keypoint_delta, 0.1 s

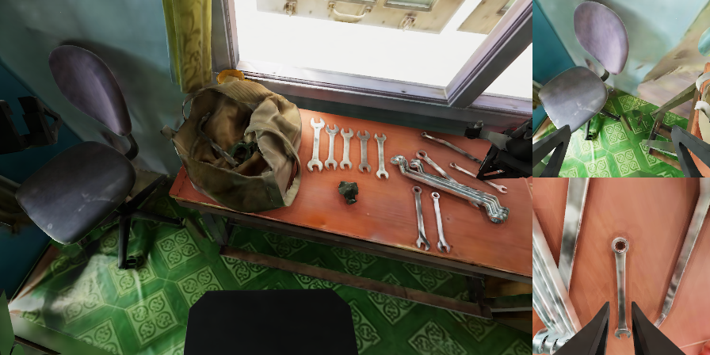R 522 476 291, -1 100 1, 61 0 80, 21. L -392 291 265, -17 65 74, 97 0 23, 99. Base. Camera 501, 1 87 50, 100 -1 0

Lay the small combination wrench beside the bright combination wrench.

R500500500498500497504500504 L500500500496500499504500501 B500500500
